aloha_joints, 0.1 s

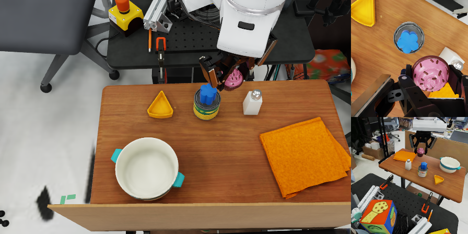R joints 5 9 -1 -135 -3 144 -23, 511 43 154, -1 0 -100, -49 87 1, 52. Camera 853 -56 645, -46 -2 -89, -2 100 -2
[0.093, 0.153, -0.014, -2.349, -0.049, 2.509, -0.409, 0.58]

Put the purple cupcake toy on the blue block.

[0.054, 0.129, -0.037, -2.396, -0.044, 2.541, -0.480, 0.13]
